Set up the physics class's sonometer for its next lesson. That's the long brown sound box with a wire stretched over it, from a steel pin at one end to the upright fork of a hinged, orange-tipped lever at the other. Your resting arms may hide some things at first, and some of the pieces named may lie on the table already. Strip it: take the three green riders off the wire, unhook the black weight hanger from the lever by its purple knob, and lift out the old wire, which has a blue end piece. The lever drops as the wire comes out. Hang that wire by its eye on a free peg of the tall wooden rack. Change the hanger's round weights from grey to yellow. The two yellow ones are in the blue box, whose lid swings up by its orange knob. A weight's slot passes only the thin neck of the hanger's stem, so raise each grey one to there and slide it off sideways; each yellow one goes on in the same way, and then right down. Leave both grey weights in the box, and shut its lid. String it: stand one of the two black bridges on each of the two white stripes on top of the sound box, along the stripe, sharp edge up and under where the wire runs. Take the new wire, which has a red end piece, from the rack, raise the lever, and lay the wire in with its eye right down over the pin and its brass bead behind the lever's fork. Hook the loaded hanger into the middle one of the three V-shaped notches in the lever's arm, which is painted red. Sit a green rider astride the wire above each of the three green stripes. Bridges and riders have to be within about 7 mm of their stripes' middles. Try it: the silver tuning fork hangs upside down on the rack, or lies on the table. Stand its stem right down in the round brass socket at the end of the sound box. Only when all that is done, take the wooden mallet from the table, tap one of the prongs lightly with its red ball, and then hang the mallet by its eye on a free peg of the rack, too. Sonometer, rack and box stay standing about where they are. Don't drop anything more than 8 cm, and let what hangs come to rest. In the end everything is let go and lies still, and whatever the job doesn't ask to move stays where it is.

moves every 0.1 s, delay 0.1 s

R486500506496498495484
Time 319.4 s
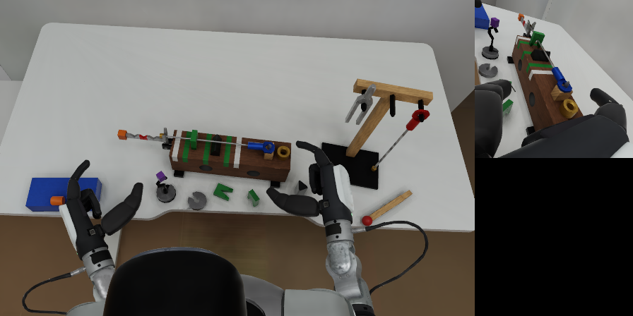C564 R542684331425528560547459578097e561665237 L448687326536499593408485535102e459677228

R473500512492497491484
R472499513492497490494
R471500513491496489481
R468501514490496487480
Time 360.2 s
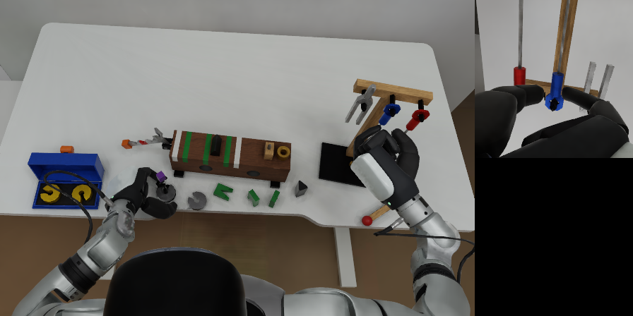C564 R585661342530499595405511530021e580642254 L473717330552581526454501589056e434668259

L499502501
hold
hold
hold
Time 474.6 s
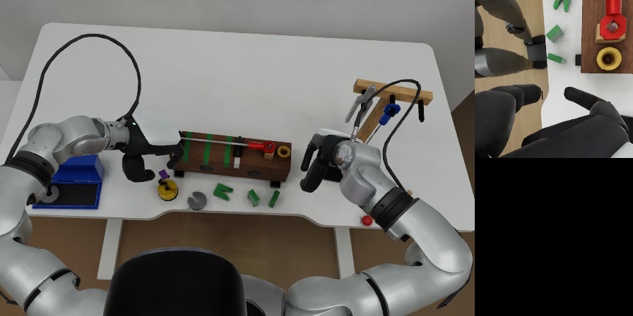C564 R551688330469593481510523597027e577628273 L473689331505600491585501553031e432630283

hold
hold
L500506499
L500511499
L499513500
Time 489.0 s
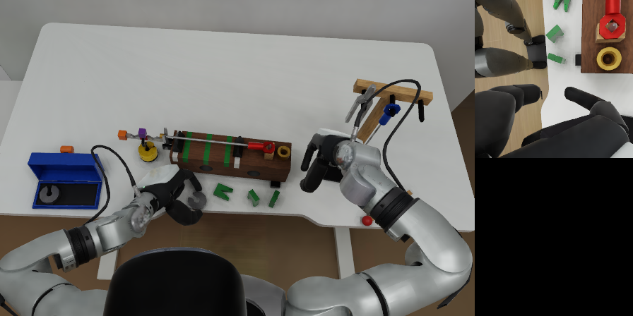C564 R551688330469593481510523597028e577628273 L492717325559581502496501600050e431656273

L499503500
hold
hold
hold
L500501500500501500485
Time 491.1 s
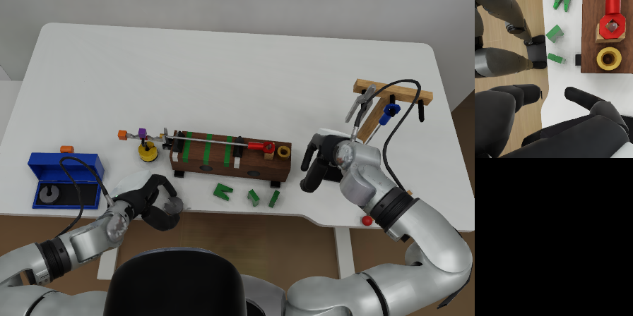C564 R551688330469593481510523597028e577628273 L475714320556582509480503598044e424649264

L481492500503493498500
L475494502503492499500
L471494502502491498500
L459495502502488499500
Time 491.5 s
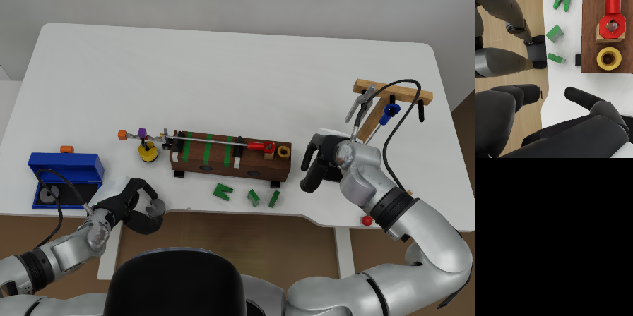C564 R551688330469593481510523597028e577628273 L465713318555582514471503596044e421645259

L459494507503488499500
L458495511503488500500
L457494515503487500500
L469496511502491500500
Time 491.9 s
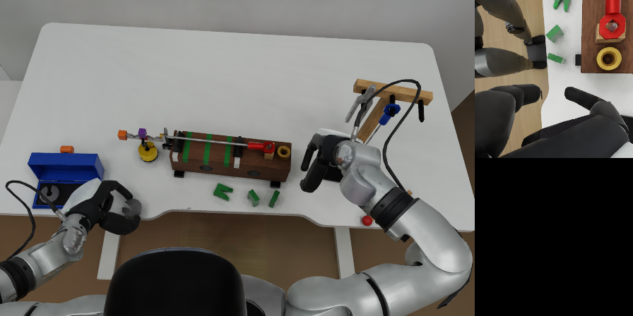C564 R551688330469593481510523597028e577628273 L451712320553582523458502591044e420641255

L469497511501491500500
L463497513501490500500
L455496516501488501500
L464496513502490501500
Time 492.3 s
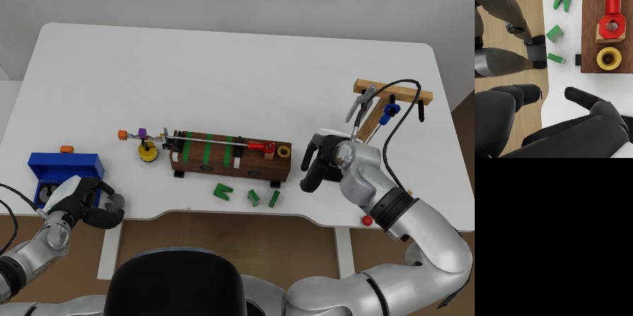C564 R551688330469593481510523597028e577628273 L441713323551581528449503586044e420640255

L467497512502491501500
L470497512502491501500
L469498512502491501500
L472497510502492501500
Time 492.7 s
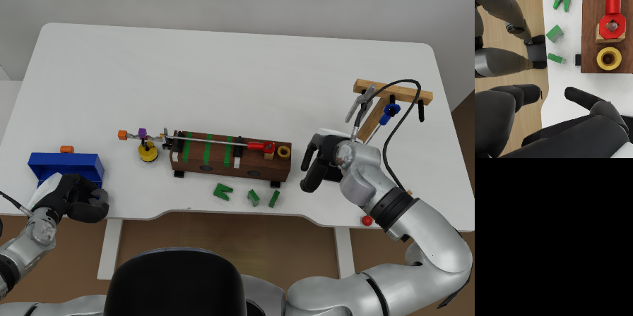C564 R551688330469593481510523597028e577628273 L433713326548582532442503581044e420640255

L476496509502493501500
L479496508502494501500
L484496507502496501500
L486498506502497502500
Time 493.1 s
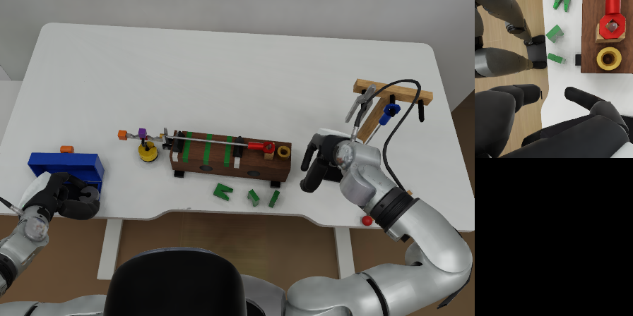C564 R551688330469593481510523597028e577628273 L428714327547582534438503578044e420641256

L488500506502498501500
L489502505502498501500e501509498
L488503505502498502500
L490503503502499502500
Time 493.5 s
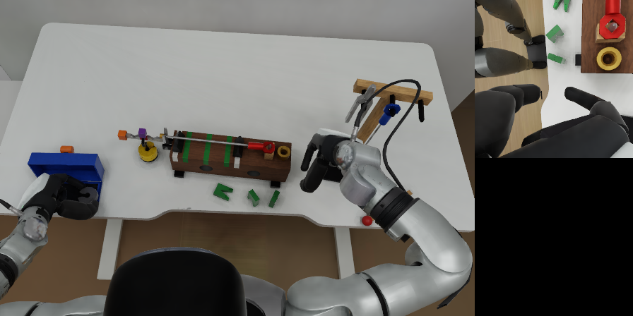C564 R551688330469593481510523597028e577628273 L427715328547581535437503578044e421643256

L489501503501498503518
L489500500501498503518
L490500499500498502509
L490499501501499502505
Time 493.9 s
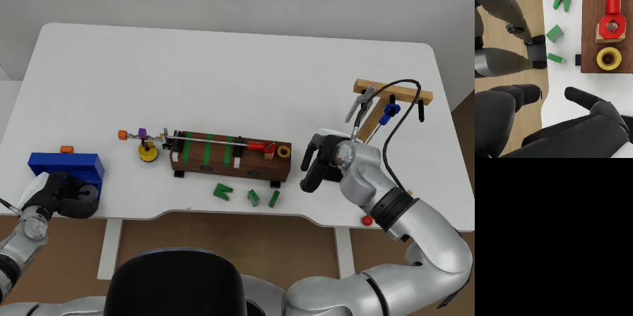C564 R551688330469593481510523597028e577628273 L427716328547581536437502578049e421645256

L490499500
L491499500
L493499500
L494499500
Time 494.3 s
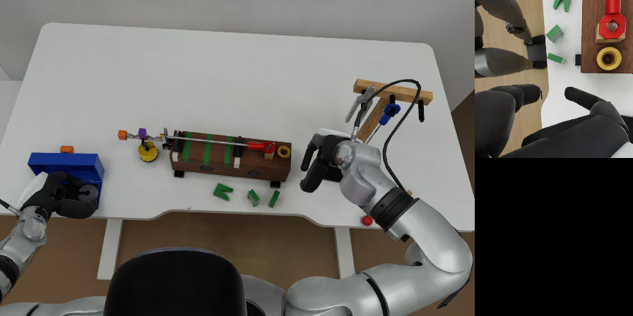C564 R551688330469593481510523597028e577628273 L426716328546581536437501578049e421645255

L495499500
L496499500
L498499501
hold
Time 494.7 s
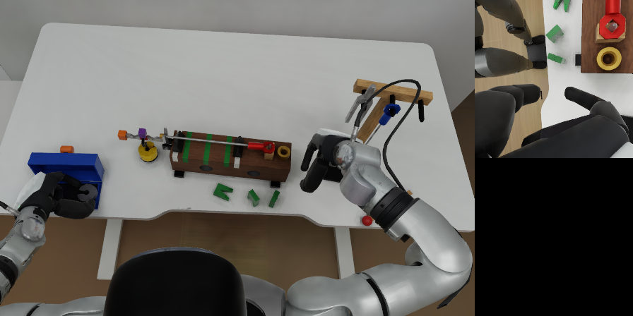C564 R551688330469593481510523597028e577628273 L424716328545581537436501577049e421645255

hold
hold
L498494497
L494489495
L495483492
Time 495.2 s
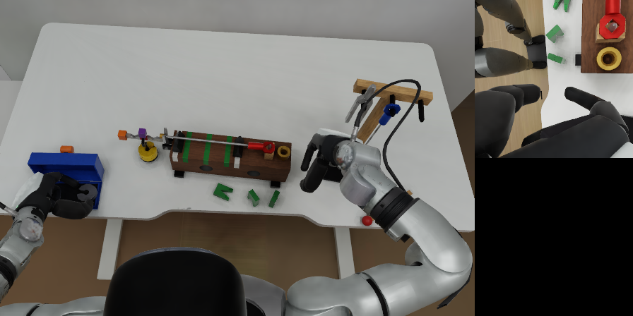C564 R551688330469593481510523597028e577628273 L422714327543583536436499577049e420642254

L497479492
L497474489500503501524
L500470489500506505524
L507470489499509506534
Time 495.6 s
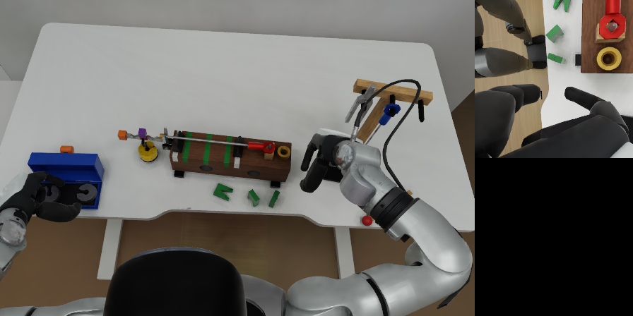C564 R551688330469593481510523597028e577628273 L418705323541584535439497579068e420634251

L506471491499509507526
L503478499500510510514
L502486506499512512506
L501491513499513514505
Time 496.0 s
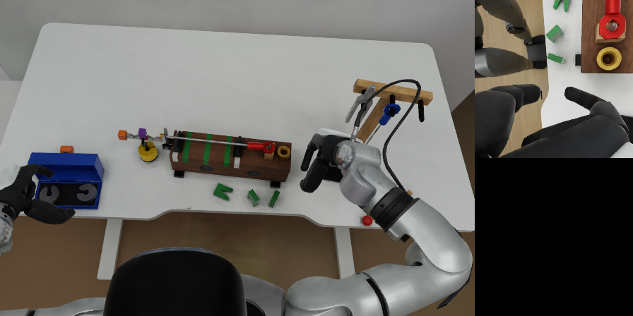C564 R551688330469593481510523597028e577628273 L419697322534589530449491586089e420626250

L497492516499512516500
L495492517499512517500
L494492517499512517500
L493493517499512517500
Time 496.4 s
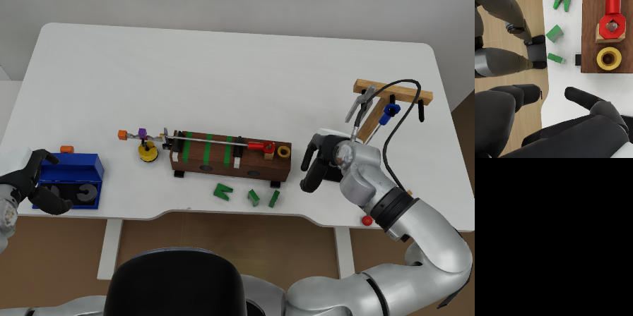C564 R551688330469593481510523597028e577628273 L419694328522595524466484593089e420629252

L493493518500512517500
L493501525500511516500
L494510532500509514500
L491517532500507513500
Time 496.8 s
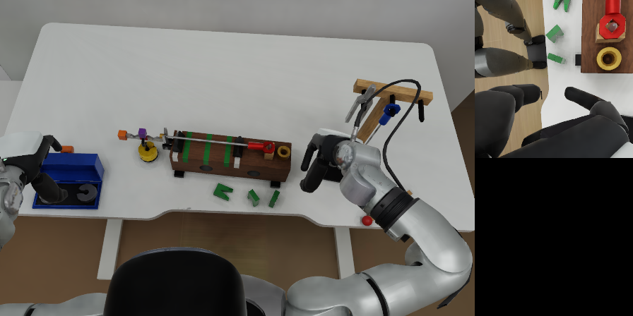C564 R551688330469593481510523597028e577628273 L419695337509597522483480596089e420636257

L490519524499506512500
L492517515499505509500
L496517507499503505500
L500516503
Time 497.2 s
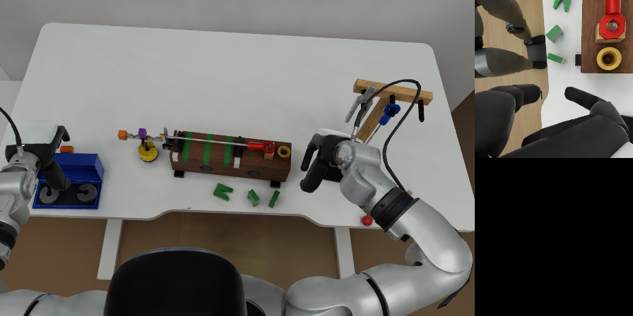C564 R551688330469593481510523597028e577628273 L417702343500598520491480598089e422644264

L501512503
L503511503
L503510502
L502509501
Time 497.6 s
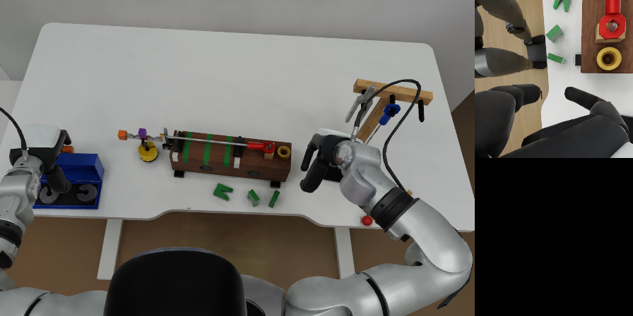C564 R551688330469593481510523597029e577628273 L416706343499598520491480598089e423646265

L503508501
L504508502
L505507502
L503504502
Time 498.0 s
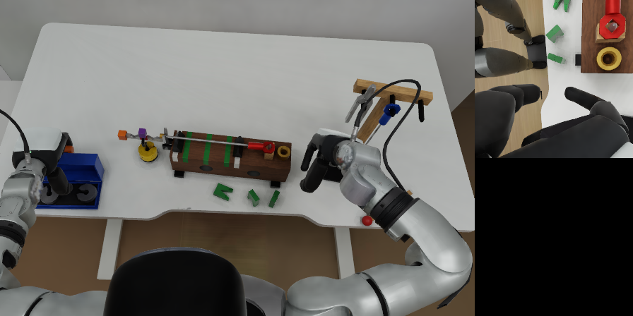C564 R551688330469593481510523597029e577628273 L416709343499598520491480598089e424647266

L504502501
L504501501
L505500502
L505500502
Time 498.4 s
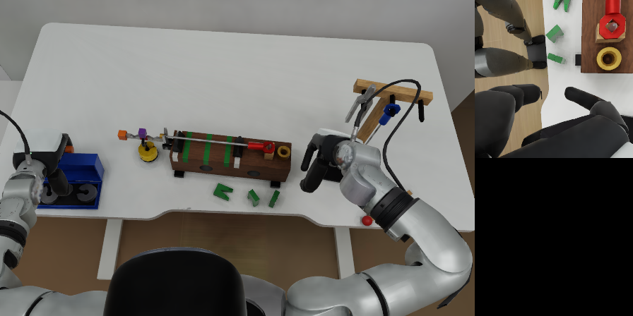C564 R551688330469593481510523597029e577628273 L415710343499598520491480598089e424648266

L505500502
L504499502
L503499502
L503499501
